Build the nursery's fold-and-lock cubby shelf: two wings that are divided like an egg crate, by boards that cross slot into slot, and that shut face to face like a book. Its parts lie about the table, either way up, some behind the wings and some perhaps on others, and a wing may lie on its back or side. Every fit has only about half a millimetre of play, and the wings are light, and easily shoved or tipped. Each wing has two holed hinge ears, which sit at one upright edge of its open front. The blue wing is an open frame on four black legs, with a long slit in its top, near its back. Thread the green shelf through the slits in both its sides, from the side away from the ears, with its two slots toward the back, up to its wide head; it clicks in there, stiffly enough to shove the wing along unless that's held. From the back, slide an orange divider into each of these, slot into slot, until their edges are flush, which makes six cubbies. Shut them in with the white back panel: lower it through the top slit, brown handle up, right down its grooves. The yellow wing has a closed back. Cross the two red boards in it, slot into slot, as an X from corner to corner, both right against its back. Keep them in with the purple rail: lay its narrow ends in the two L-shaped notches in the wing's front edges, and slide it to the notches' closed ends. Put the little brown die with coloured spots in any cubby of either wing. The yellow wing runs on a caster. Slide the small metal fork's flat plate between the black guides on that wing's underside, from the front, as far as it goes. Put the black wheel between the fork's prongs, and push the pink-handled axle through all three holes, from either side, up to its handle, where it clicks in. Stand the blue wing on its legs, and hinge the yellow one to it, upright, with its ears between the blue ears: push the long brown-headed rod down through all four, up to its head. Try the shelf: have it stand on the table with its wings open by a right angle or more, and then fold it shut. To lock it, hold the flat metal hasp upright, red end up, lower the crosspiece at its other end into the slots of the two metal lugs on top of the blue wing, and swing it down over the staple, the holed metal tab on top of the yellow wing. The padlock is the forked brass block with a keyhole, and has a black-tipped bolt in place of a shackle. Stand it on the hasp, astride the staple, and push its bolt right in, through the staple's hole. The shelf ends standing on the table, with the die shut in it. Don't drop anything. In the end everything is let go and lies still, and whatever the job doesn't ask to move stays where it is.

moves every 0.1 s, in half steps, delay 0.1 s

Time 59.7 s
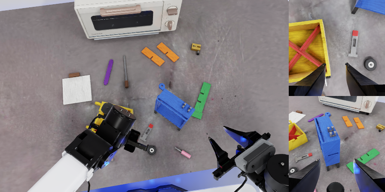C569 R548644280452548574584499555048 L488665285523590536590494458029

L573474569561520470500
L575476571561520470500
L571488568554518473500
L566498562548518476500
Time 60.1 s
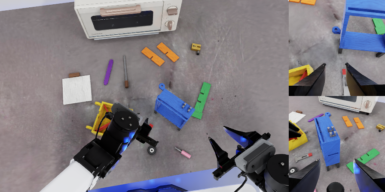C569 R548644280452548574584499555048 L500664296542568560584496445029

L548502545533512482500
L534502531522508487500
L520496517513504492500
L511494506506502497500
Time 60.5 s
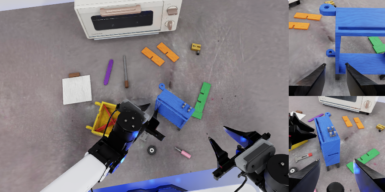C569 R548644280452548574584499555048 L508667304552553567580499439029

L506492503
L506494501
L504494501
L504494501
L504494501
L504496501
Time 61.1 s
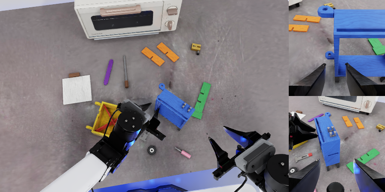C569 R548644280452548574584499555048 L509666304553551568579500439029

hold
hold
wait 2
L505508507500502498500
L509516511
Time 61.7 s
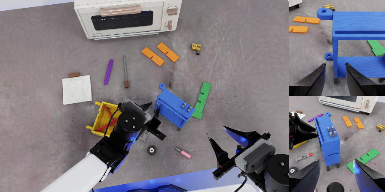C569 R548644280452548574584499555048 L509666305553551568579500439029

L507516511
L505512511
L505510511
L503514508
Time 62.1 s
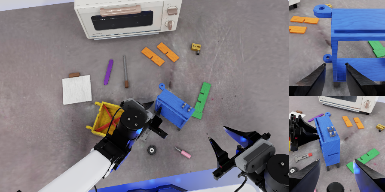C569 R548644280452548574584499555048 L511669306554550568579499438029

L501510506
L503510506
L503512508
L503514506
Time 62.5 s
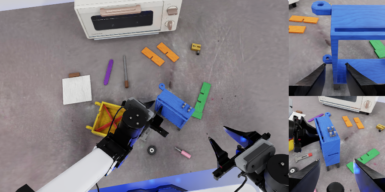C569 R548644280452548574584499555048 L512671308554550568579499438029

L501508504
hold
L498502502500500500472
L498504500500500500472
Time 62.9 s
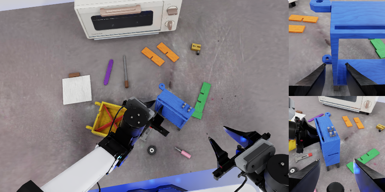C569 R548644280452548574584499555048 L512672308554550568579499438021

L498504500500500500487
L498504500498500500495
L498504500498500500495
L498504500498500500495
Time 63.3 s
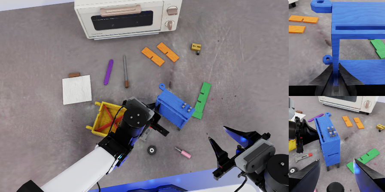C569 R548644280452548574584499555048 L512671308554550568579499438006

hold
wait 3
L500484500
L500466500
L496440499502520500495
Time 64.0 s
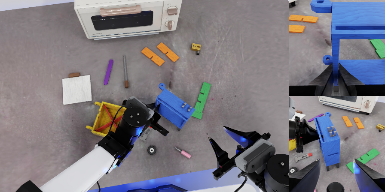C569 R548644280452548574584499555048 L512671308554551567578499438006

L495416503505540497495
L495440503507554495495
L499478496506560499495
L503520490504548501495
